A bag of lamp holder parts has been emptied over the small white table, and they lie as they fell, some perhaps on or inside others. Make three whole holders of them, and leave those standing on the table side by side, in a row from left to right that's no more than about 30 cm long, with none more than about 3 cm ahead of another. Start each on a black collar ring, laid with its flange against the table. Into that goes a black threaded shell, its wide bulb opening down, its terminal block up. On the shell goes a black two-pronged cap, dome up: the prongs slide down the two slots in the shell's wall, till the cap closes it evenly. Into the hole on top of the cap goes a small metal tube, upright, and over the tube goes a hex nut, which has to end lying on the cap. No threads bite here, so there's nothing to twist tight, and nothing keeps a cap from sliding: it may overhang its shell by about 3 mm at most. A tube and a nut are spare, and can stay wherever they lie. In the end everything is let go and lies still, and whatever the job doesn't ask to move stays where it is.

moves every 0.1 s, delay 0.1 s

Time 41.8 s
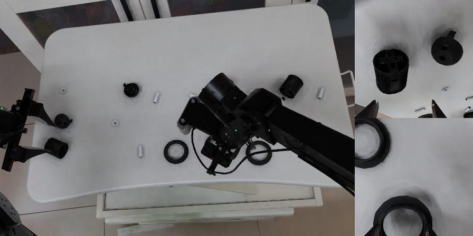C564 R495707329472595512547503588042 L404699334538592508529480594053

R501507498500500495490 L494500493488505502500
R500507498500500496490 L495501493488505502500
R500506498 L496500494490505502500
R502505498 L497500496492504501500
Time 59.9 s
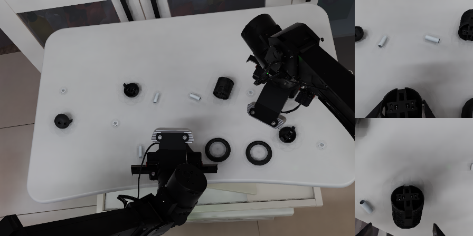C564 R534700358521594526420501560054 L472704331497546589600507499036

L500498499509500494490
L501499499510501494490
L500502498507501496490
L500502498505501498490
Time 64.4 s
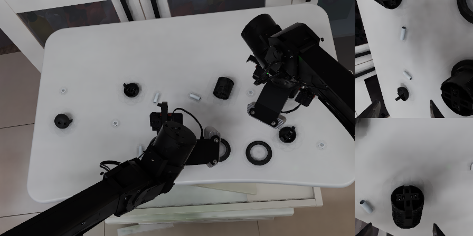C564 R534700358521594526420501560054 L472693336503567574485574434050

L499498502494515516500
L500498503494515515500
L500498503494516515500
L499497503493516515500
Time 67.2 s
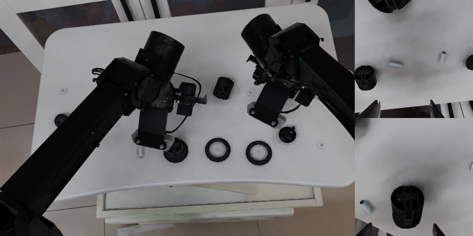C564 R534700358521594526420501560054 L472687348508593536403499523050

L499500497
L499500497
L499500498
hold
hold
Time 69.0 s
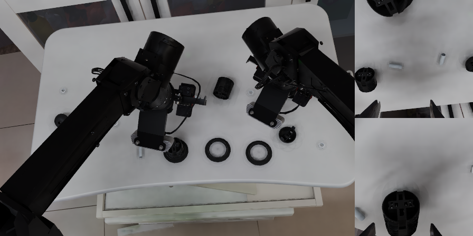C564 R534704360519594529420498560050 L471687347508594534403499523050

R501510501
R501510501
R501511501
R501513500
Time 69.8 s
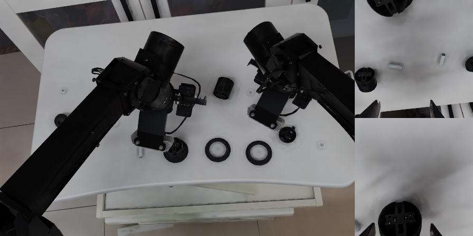C564 R535708361520594529420498560050 L471687347508594534403499523050

R501506499
R500505499499500499493
R500504499499500499493
R500504499499500499460
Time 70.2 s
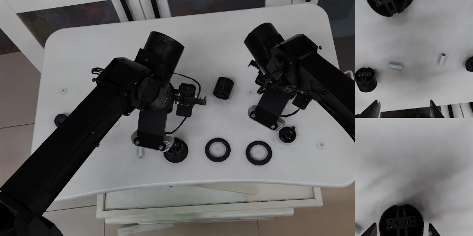C564 R535709361520594529420498560045 L471687347508594534403499523050

R501504500499500499460
R501503500499500499464
R500503499499500499464
R500503499499500500464
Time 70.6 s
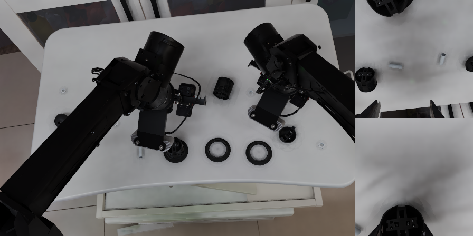C564 R535709361520594529420499560036 L471687347508594534403499523050

R501502499
R500502499
R500502499
R500502499
R500502499
R500502499
hold
R499496498499502502490
R498491497499504505490
R497485494498509511490
R496479492499513516490
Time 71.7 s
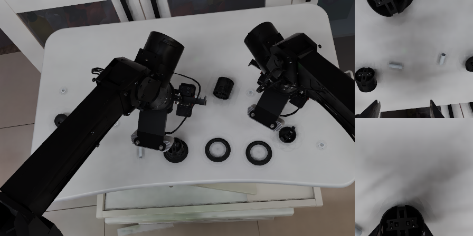C564 R535709360519595527422498563036 L471687347508594534403499523050

R495476489500515518490
R495474490501516518490
R494477489502517518490
R493479488502517519490
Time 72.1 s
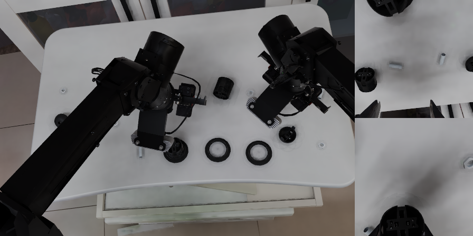C564 R534704356504597522437486576036 L471687347508594534403499523050

R492481488503516519490
R491482489503516519490
R492483488503516519490
R493483488502516519490
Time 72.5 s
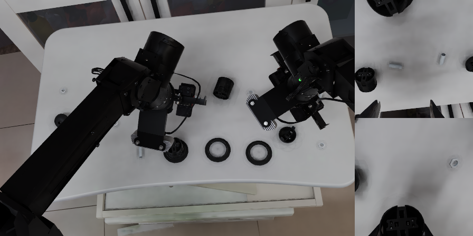C564 R532700348488596523460473588036 L471687347508594534403499523050

R492483487502516520490
R492484487502517520490
R492485487502516519490
R492485488502516519490
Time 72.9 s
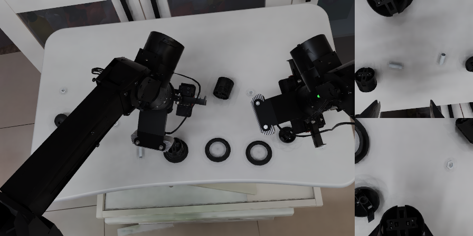C564 R531698342475593526481469593036 L471687347508594534403499523050

R492486487503516519490
R492486487503516520490
R492486488502516520490
R491486488502516520490
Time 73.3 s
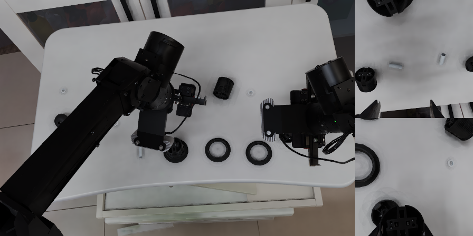C564 R531697335463587533507467594036 L471687347508594534403499523050

R491486487502516520490
R492486487502516520490
R492487488503516520490
R492488488503516520490
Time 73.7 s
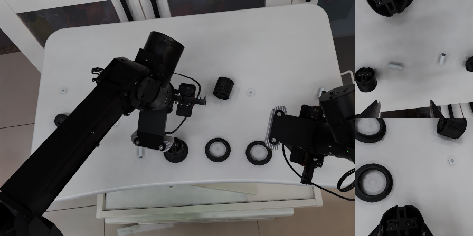C564 R530697328454579541532471590036 L471687347508594534403499523050

R493488488503517520490
R494488490503517520490
R495488491503517520490
R495489492503517519490
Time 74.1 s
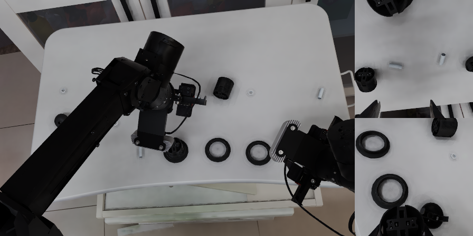C564 R528698320448567552557482580036 L471687347508594534403499523050

R495489493503517520490
R495489495503516520490
R496487501503511514490
R497488503503507510490
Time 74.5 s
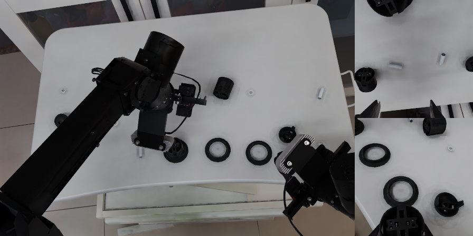C564 R527699315447559561571492570036 L471687347508594534403499523050

R497491502503505508490
R497494500503504507490
R497493501503504507490
R497492501503504507490
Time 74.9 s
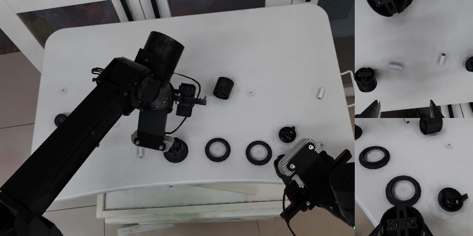C564 R527700314447556563575496566036 L471687347508594534403499523050

R497493501503504507490
R497491503503503506490
R497488504503502505490
R497487505504502504490
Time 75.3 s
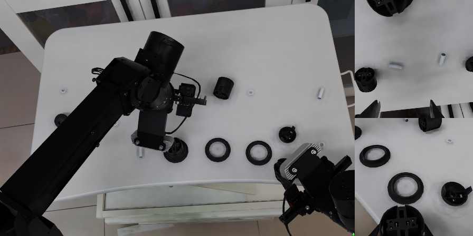C564 R527702313447555564577500564036 L471687347508594534403499523050

R497488505504501503490
R497488505504501503490
R497488505503501503490
R498490504503501503490
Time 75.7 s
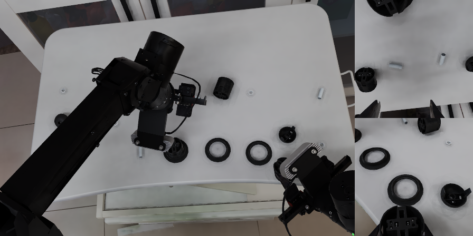C564 R527701313447554565577500564036 L471687347508594534403499523050

R498493503
R499496501
hold
hold
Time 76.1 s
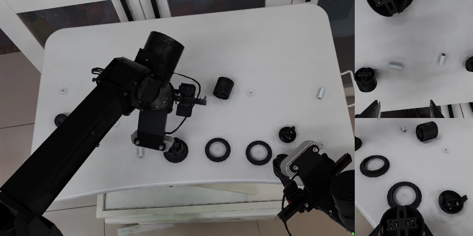C564 R526699314446551567578500563036 L471687347508594534403499523050

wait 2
R498500502
R496499505
R494498507
R493497508
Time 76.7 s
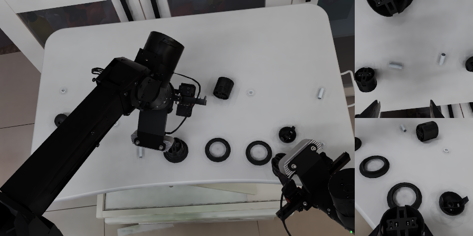C564 R525699315446552566578500563036 L471687347508594534403499523050

R495498505
R495499505
R493499507
R492499509
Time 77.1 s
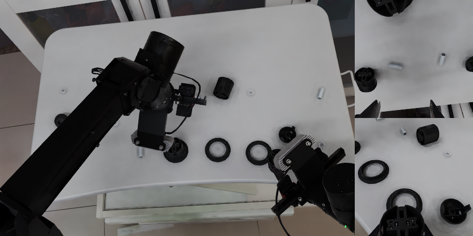C564 R523699317446552566578500563036 L471687347508594534403499523050

R492499508
R493499508
R492499508501500501490
R495499506
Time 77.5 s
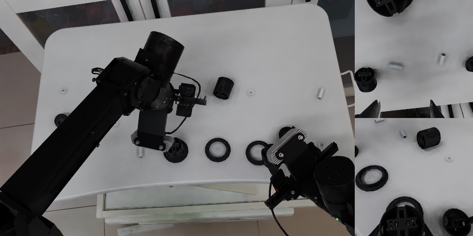C564 R521699320446552567578500563036 L471687347508594534403499523050

R495499506
R494500507
R492500508
R492500508
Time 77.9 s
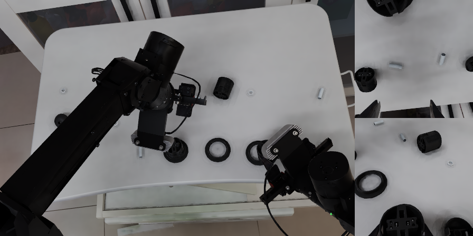C564 R519700322446551567578500563036 L471687347508594534403499523050

R495499505
R495501505
R494502506501499500490
R494504506
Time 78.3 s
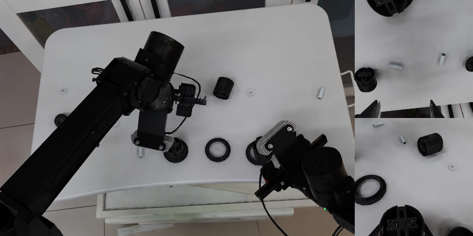C564 R517701325446551567578500563036 L471687347508594534403499523050

R495505505
R498505503
R499505502
R500504501
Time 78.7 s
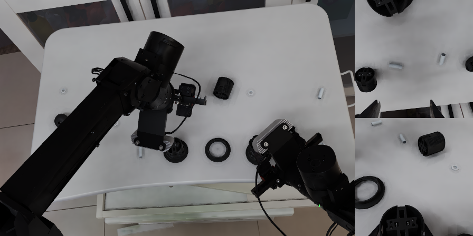C564 R516702326446550567578500563036 L471687347508594534403499523050

R500505499
R500504499
R500504499
R500504499
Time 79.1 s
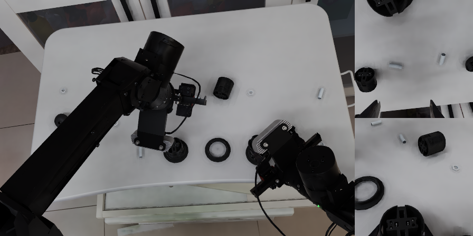C564 R516703326446550567578500563036 L471687347508594534403499523050

R500504500
R500503500
R500503500
R499503500
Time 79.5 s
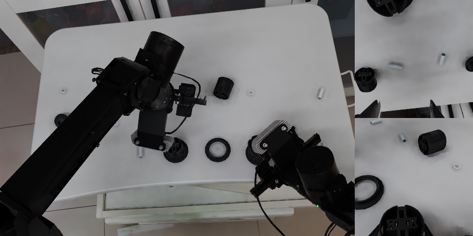C564 R515704326446550567578500563036 L471687347508594534403499523050

R499502500
R499500501502499501490
R499498502503499503490
R499496501506499505490
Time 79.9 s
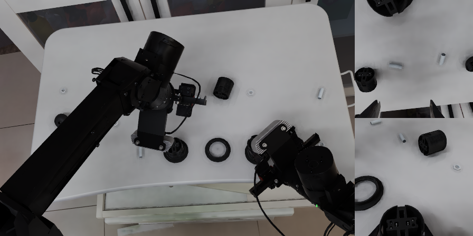C564 R515704327445549568578500563036 L471687347508594534403499523050

R499496500508499506490
R500497499509499507490
R501497499510500508490
R501499498507500505490
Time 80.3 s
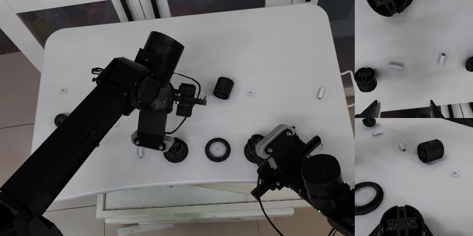C564 R515704327442539571578500563036 L471687347508594534403499523050

R501501498504500503490
R502504498
R503507497
R503509497
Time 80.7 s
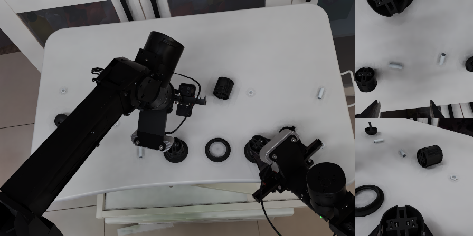C564 R515704327440533573578500563036 L471687347508594534403499523050

R503509497
R503508497
R503508497498499497490
R503508497498499497490
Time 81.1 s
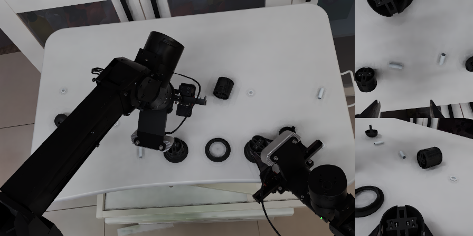C564 R515704326440531574578500563036 L471687347508594534403499523050

R503509497498499497490
R502509497498499497490
R501505498
hold
hold
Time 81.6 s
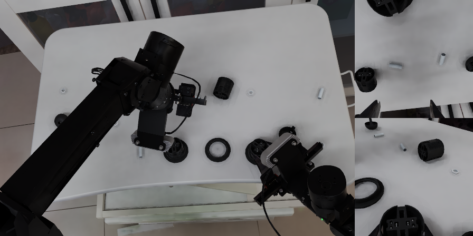C564 R516707326440534573577499563036 L471687347508594534403499523050

R500501500500500500515 L503500501
R501503499499500499515 L506500503
R500500497497499499512 L513502506500501500500
R499497495496498499500 L519505508499502500500
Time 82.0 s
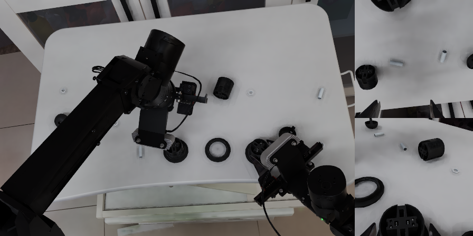C564 R516707325440536572577499564049 L473686348509593535403500524050

R500482497492495505500 L522506509499502500500
R502470499489493510500 L521507510500502500500
R506465504488493514500 L519507508
R509469506488493514500 L517506508500501500500
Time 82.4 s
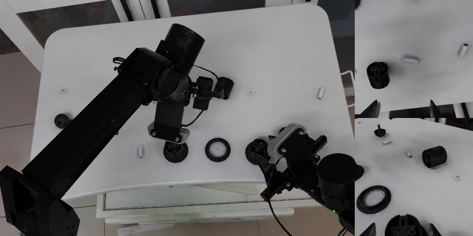C564 R517699325434536566573510568049 L481688351510594534404500527050

R509476506490495511500 L512504507
R510474508491495512500 L512504507500501501500
R512472511490495513500 L513505508500502501500
R509478508493496510500 L510505505
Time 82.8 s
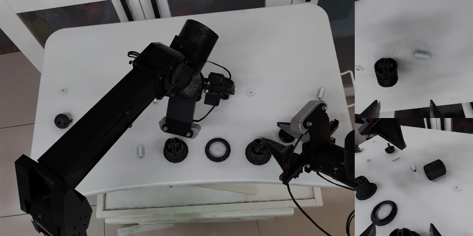C564 R523688330424531557565532569049 L487690355511593534404500529050

R508480507492495511500 L509506504
R511479509490495513500 L511506505500502500500
R513475513489495515500 L512508506
R511477511488494515500 L512508507500502500500
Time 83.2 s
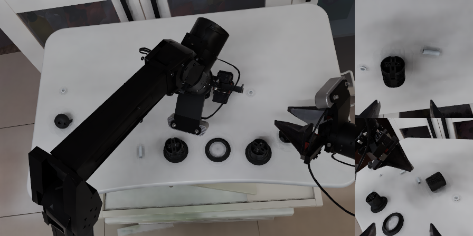C564 R527681333418525551557545569049 L490692356511594534405500530050

R510480509488493515500 L512507507500502500500
R510480508489493516500 L511507506500503500500
R509480508489493516500 L510507505
R508481507491494515500 L508507504501503500500
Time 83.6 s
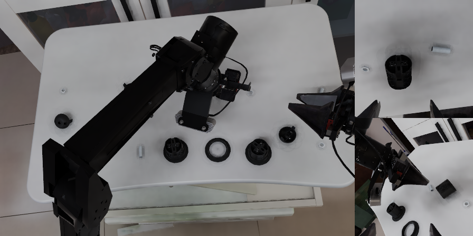C564 R532675337411515542541565564049 L493694358511594533405500532050

R505486504494495510500 L506505503
R504488503495496509500 L505505502
R503488503495496509500 L504507502499502500500
R504489504495496508500 L504507502
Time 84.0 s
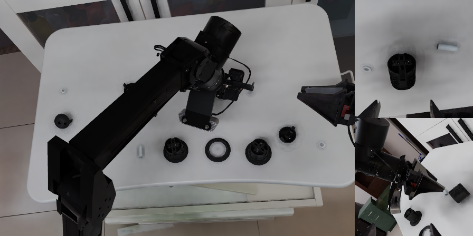C564 R534671339407506536528575560049 L495695359512593534406500534050

R503490503497497506500 L504505501
R503494504495498506500 L502504501
R504498505493498507500 L502505501500502500500
R505499506491498507500 L502507501
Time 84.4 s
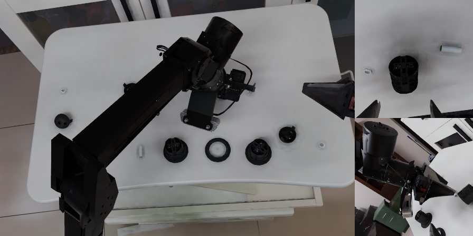C564 R535669340406500533519581555049 L496697360513593533406500535050

R504498505494499506500 L501507500
R501496503497500503500 L501505500
R500497501 L500504500
R500498501 L500503500
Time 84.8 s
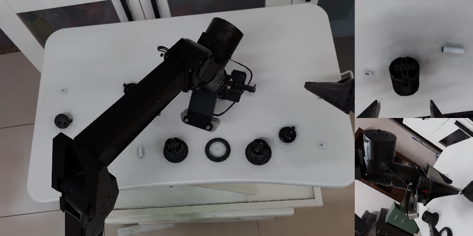C564 R536670341405497531513586549049 L496698360513593533407500536050

R500497501 L500503500
R500497501 L500503500
R500498501 L500503500
L500502500
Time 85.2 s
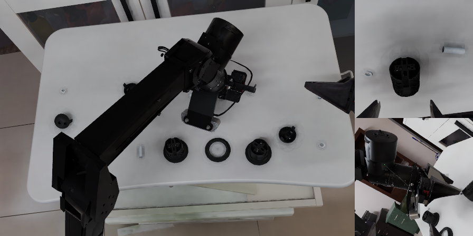C564 R536669341405497531513586549049 L496698360513593533407500536050

hold
hold
hold
L501503501500501500505
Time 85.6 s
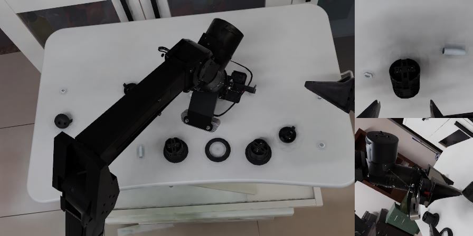C564 R536669341405497532513586549049 L496699360513594533407500536050

L502506501500501500505
L502506501
L501506501
L501507501
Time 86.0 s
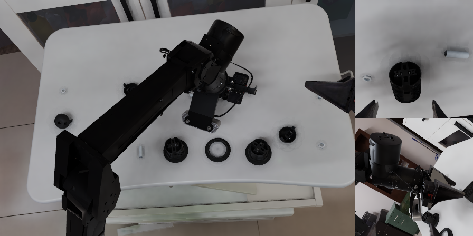C564 R536669341405496532513586549049 L497700360513594533407500537054

L501508501500501500500
L501508501
L501507502
L501507502
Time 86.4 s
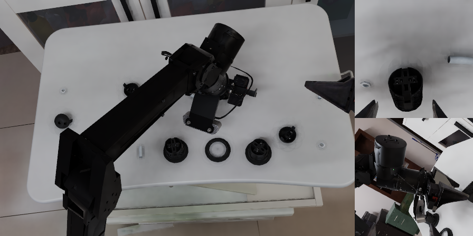C564 R536669341405496532513586549049 L497703360514594532408500538054

L501507502
L501507502
L501507502
L500508501
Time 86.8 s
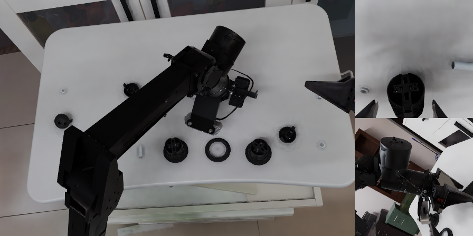C564 R536669341405496532513586549049 L498706361514594532408500538054

L500508501
L500507502
L501506501
L500504500500501501500
